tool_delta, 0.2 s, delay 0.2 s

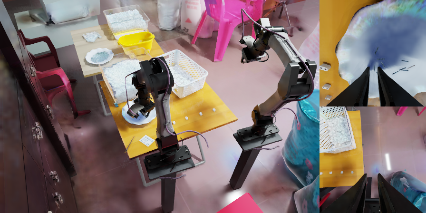R 419 732 1015, -17 87 45, 94 1 34, 23. L -81 974 877, 1 100 -2, -70 2 71, 16. Camera 991, 0 72 69, 100 1 0

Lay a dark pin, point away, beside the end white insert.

R500500500500500500501 L499501503499500500499
